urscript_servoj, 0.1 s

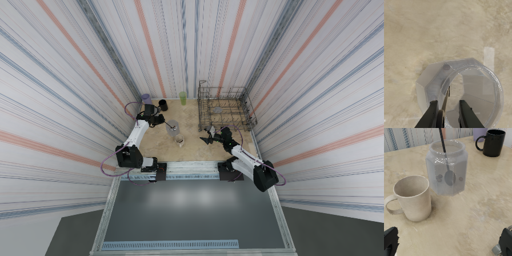R joints 26 53 18 15 -37 -12, 220 -87 178, 42 86 -28, 90 -44 -1, 80. L joints -4 78 65 -44 15 -20, 342 235 192, 51 -29 -81, 8 -92 38, 16. Camera -167 -2 954, 49 0 -87, -1 -100 -1
servoj([0.4589, 0.9218, 0.3187, 0.2545, -0.6374, -0.2018]) # right
rq_move(31) # right
servoj([-0.0785, 1.3581, 1.1261, -0.7606, 0.2656, -0.3427]) # left
rq_move(211) # left

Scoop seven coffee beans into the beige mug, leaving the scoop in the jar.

rq_move(30) # right
rq_move(128) # left
